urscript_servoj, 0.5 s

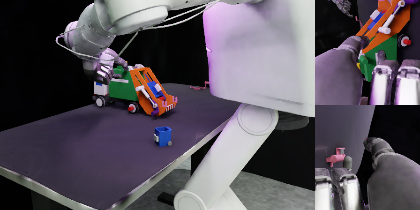R joints 2 -87 49 78 -16 6 10, 377 -515 90, 53 74 -42, -38 64 67, 34, tips -41 -73 200, -37 -114 199, -18 -75 99, 1 -78 91, 19 -87 80. L joints 74 -63 8 90 -38 34 -18, 433 158 183, -39 -81 -44, 74 1 -68, 26, tips -43 78 196, -41 112 196, -17 75 101, 3 76 93, 21 82 84. Camera -227 922 338, 54 -80 -26, -83 -56 0
servoj([0.0334, -1.5227, 0.8633, 1.3575, -0.2712, 0.0992, 0.1788]) # right
rq_move(162) # right
set_thumb([-0.041, -0.073, 0.200]) # right
set_index([-0.037, -0.114, 0.199]) # right
set_middle([-0.018, -0.075, 0.099]) # right
set_ring([0.001, -0.078, 0.091]) # right
set_little([0.019, -0.087, 0.080]) # right
servoj([1.2952, -1.0999, 0.1477, 1.5659, -0.6571, 0.5950, -0.3149]) # left
rq_move(186) # left
set_thumb([-0.043, 0.078, 0.196]) # left
set_index([-0.041, 0.112, 0.196]) # left
set_middle([-0.017, 0.075, 0.101]) # left
set_ring([0.003, 0.076, 0.093]) # left
set_little([0.021, 0.082, 0.084]) # left

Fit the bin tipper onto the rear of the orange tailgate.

servoj([0.0305, -1.5399, 0.8605, 1.3106, -0.2203, 0.1284, 0.1161]) # right
rq_move(155) # right
set_index([-0.037, -0.114, 0.198]) # right
rq_move(180) # left
set_thumb([-0.043, 0.079, 0.196]) # left
set_index([-0.041, 0.111, 0.196]) # left
